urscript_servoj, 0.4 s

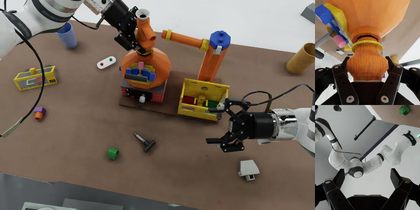R joints 64 -14 -57 -145 79 95 -2, 361 -95 253, -21 98 1, -69 -14 -71, 87. L joints -19 16 6 -90 -48 104 -79, 619 126 255, -8 -69 -72, 99 -12 1, 73. Camera 140 4 763, 45 8 -89, 19 -98 1
servoj([1.1105, -0.2432, -0.9875, -2.5284, 1.3857, 1.6647, -0.0307]) # right
rq_move(1) # right
servoj([-0.3347, 0.2815, 0.1100, -1.5762, -0.8336, 1.8097, -1.3846]) # left
rq_move(43) # left

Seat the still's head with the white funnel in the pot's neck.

servoj([1.1109, -0.2432, -0.9887, -2.5284, 1.3857, 1.6647, -0.0307]) # right
rq_move(0) # right
servoj([-0.3384, 0.2784, 0.1092, -1.6055, -0.8408, 1.8343, -1.3682]) # left
rq_move(159) # left
